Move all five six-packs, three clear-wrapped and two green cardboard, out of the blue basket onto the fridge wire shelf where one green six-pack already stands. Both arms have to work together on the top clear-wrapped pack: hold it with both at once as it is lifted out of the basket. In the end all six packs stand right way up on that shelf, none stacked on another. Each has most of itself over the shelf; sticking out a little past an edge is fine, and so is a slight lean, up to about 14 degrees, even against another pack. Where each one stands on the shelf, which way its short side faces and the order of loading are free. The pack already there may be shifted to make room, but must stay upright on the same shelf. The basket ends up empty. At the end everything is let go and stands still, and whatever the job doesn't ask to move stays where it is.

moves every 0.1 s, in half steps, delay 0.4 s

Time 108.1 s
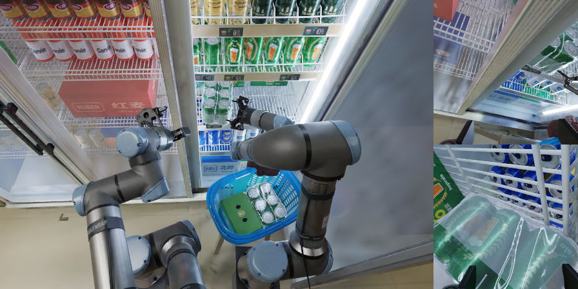C558 R516735442438547563475564427088 L466699377522579558590462518087

R441496537
R444496533
R448496532
R467496520
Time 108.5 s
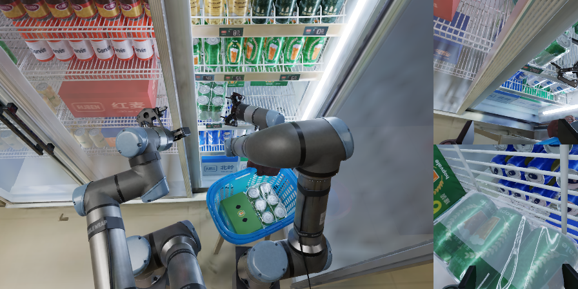C558 R509734447437547562476564427088 L466699377522579558590462518087

R484498509
R518498491
R545498473
R559498465
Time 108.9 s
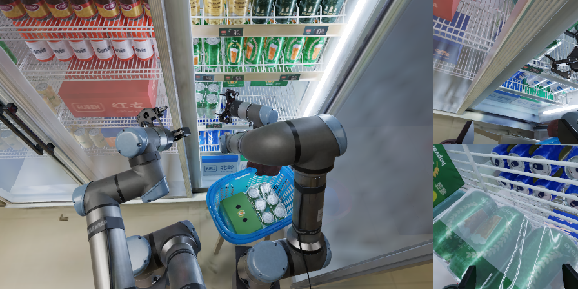C558 R503734451437547561477564427088 L466699377522579558590462518087

R564496461
R546494471
R531496481
R517496489
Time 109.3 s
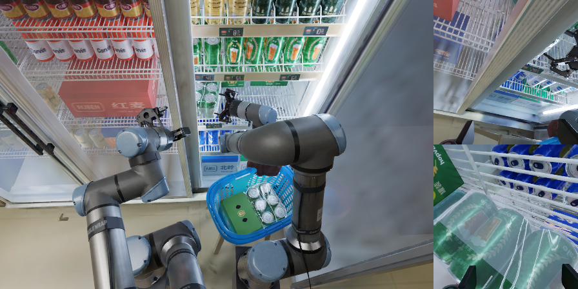C558 R503734451436548561477564426088 L466699377522579558590462518087

R507496495
R503496497
R499494498
R499496498
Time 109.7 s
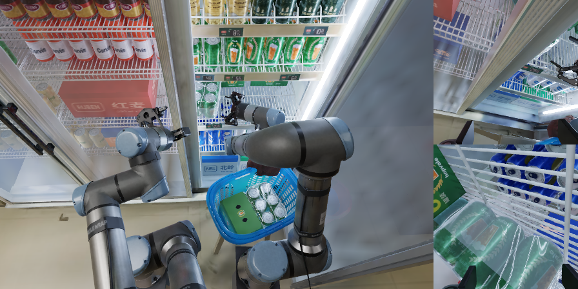C558 R510734447436548561477564426088 L466699377522579558590462518087

hold
hold
hold
hold
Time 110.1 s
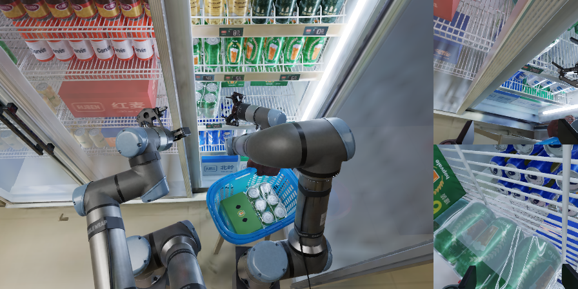C558 R511734446436548561477564426088 L466699377522579558590462518087

hold
R506498489
R510496477
R522490448
R533486426
R547482393498500501500 L504502500
R558480366497502503500 L508504499
R573490354480514510500 L539524489493500499500
